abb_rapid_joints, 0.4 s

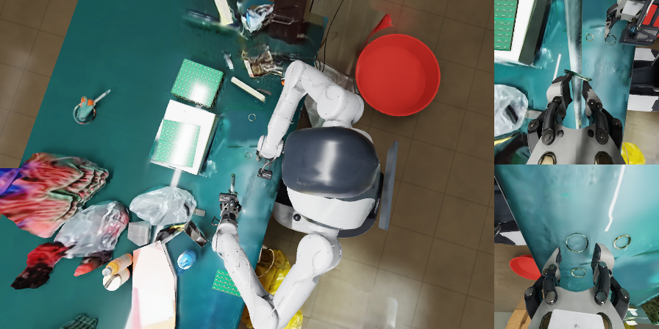R joints -49 -50 4 -113 -56 -7 71, 198 -81 25, 0 14 -99, 100 -9 -1, 60. L joints 25 -26 4 -104 47 -33 -4, 327 135 162, 6 -74 -67, -100 -8 0, 17. Camera 263 71 1505, 2 -7 -100, -99 -17 0
T_ROB_R: MoveAbsJ [-49.4,-49.7,4.2,-112.5,-56.3,-6.7,71.5], vmax, fine, tool0;
T_ROB_R: g_MoveTo 59.8;
T_ROB_L: MoveAbsJ [24.7,-25.7,3.9,-103.8,47.4,-33.4,-3.7], vmax, fine, tool0;
T_ROB_L: g_MoveTo 17.4;

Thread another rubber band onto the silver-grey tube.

T_ROB_R: MoveAbsJ [-49.5,-50.4,3.7,-111.0,-56.9,-6.5,70.5], vmax, fine, tool0;
T_ROB_R: g_MoveTo 58.5;
T_ROB_L: g_MoveTo 0.0;
